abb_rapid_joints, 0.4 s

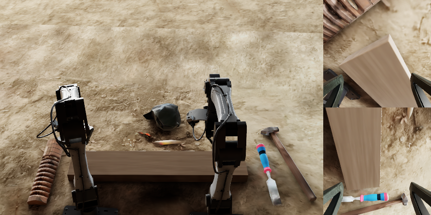R joints 5 85 85 -82 1 -88, 275 -207 199, 12 0 -99, 99 5 12, 98. L joints 18 102 79 -80 -3 -44, 250 322 102, -24 -3 -97, 86 -46 -20, 98. Camera -841 -82 1266, 76 5 -65, 6 -100 0
T_ROB_R: MoveAbsJ [5.4,85.4,84.5,-82.0,0.7,-87.6], vmax, fine, tool0;
T_ROB_R: g_MoveTo 98.2;
T_ROB_L: MoveAbsJ [18.5,101.7,78.7,-80.4,-2.6,-44.4], vmax, fine, tool0;
T_ROB_L: g_MoveTo 98.2;

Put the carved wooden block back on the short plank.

T_ROB_R: MoveAbsJ [5.5,84.6,84.1,-80.9,1.1,-87.6], vmax, fine, tool0;
T_ROB_L: MoveAbsJ [27.6,96.6,73.7,-75.1,-3.3,-12.4], vmax, fine, tool0;
